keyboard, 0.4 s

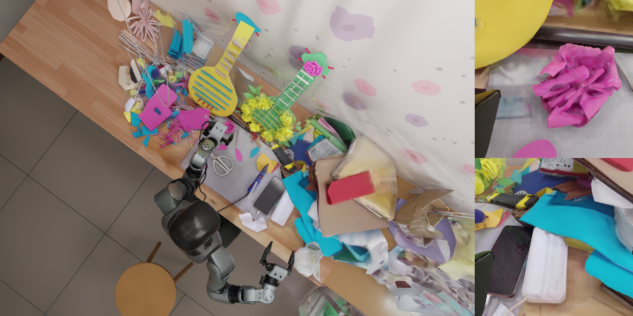R 164 1188 -248, 38 26 89, 91 6 -41, 82. L -60 1319 226, 42 68 61, 82 0 -57, 82. Camera 1373, 0 100 8, 100 0 0

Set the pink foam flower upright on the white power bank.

-
